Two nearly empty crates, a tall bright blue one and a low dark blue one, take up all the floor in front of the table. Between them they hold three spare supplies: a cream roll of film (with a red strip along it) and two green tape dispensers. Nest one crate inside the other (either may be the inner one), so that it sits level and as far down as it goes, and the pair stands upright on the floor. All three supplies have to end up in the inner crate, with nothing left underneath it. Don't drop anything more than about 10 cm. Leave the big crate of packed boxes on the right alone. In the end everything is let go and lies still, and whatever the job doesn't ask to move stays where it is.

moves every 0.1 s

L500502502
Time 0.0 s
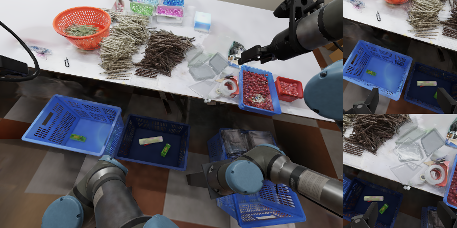C563 R577583346489588546598502519087 L398583315493588547598499518087

L499508508498503500500
L498519518496507500500
L498531529493511500500
L502542539492514500500
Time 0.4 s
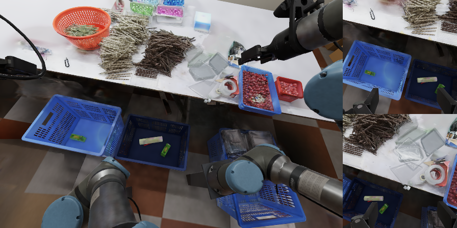C563 R577583346489588546598502519087 L397591322497591542600500509087

L509555547489517501500
L519568554488520501500
L531582558486523503500
L545594558486525503500
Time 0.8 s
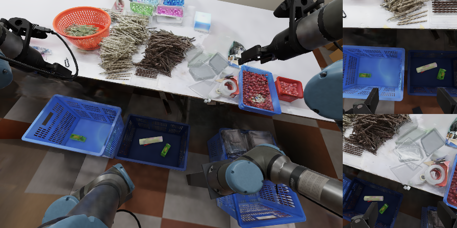C563 R577583346489588546598502519087 L405616341504596528599501483087

L560605554485527505500
L574615546485529507500
L587623533485530509500
L559581516490520506500
